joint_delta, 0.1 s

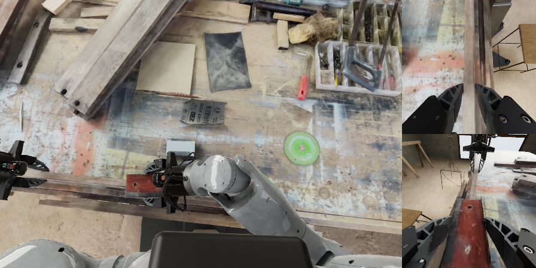R joints -94 -74 43 -121 -22 38 56, 172 167 89, -5 80 -60, 100 6 0, 63. L joints 14 15 17 -92 -13 -27 -63, 190 470 64, -2 -38 -93, -100 6 0, 21. Camera 101 22 824, 29 1 -96, 4 -100 0

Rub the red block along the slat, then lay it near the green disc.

R514473483523489508495483 L500500500500500500500485
